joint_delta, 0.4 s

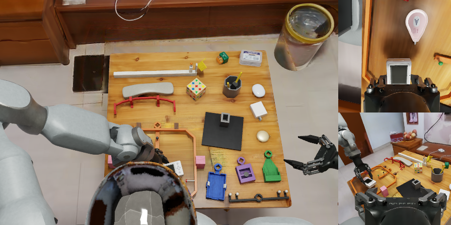R joints -59 -22 -29 98 85 28 -56, 320 -395 286, 45 75 -48, 79 -59 -18, 99. L joints -20 -61 104 -108 93 -23 6, 316 -32 65, -1 -43 -90, 97 22 -12, 55. Camera -64 -32 1318, 44 0 -90, 0 -100 0

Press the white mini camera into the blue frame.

R491574493521440565538501 L514550490523482550411459
